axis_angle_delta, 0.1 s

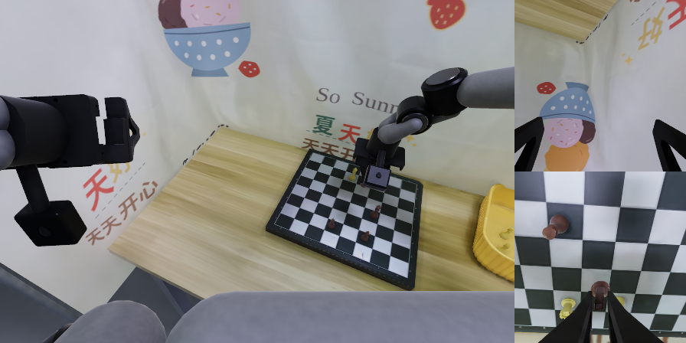R 482 -208 90, 0 0 -100, 38 92 0, 12. L 322 263 343, 78 0 -62, -4 100 -4, 89. Base. Camera 61 60 542, 70 0 -71, 0 -100 0

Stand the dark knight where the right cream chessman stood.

right position: 1.1 -0.3 -0.3; rotation: -0.25 -0.79 0.57 0.7; gripper: 0.0
